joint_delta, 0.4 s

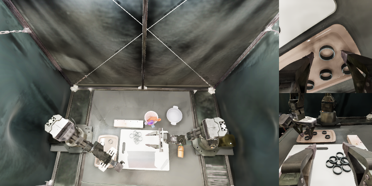R joints 4 14 60 5 -73 -1, -21 -34 141, -1 100 -1, 100 1 0, 52. L joints -30 3 41 1 47 -1, -137 220 22, 0 1 -100, -87 50 0, 53. Camera -219 15 1234, 45 1 -89, 2 -100 0

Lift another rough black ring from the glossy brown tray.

R500500500500500500501 L498504503500496498472
